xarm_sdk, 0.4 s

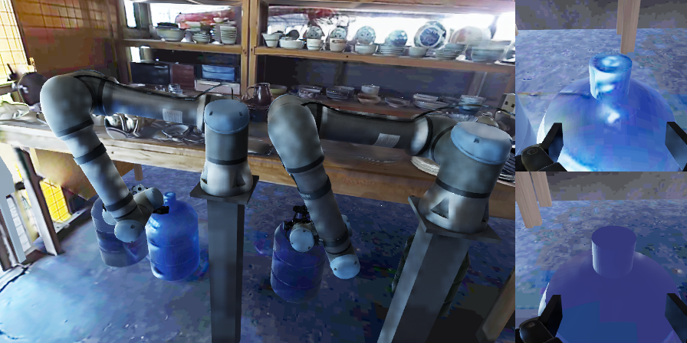R 298 65 -303, 90 0 -44, 0 -100 0, 87. L 267 699 -305, 89 0 -45, 0 -100 0, 88. Camera -714 79 407, 89 16 -43, 20 -98 5
right.set_servo_cartesian([298.0, 65.2, -303.2, -179.4, -63.7, -0.4])
right.set_gripper_position(847)
left.set_servo_cartesian([267.2, 699.3, -305.0, -179.9, -63.4, 0.0])
left.set_gripper_position(850)

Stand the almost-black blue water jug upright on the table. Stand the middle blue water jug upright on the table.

right.set_servo_cartesian([363.9, 59.3, -314.7, -179.6, -63.8, -0.2])
left.set_servo_cartesian([339.5, 698.2, -318.4, -180.2, -63.3, 0.2])
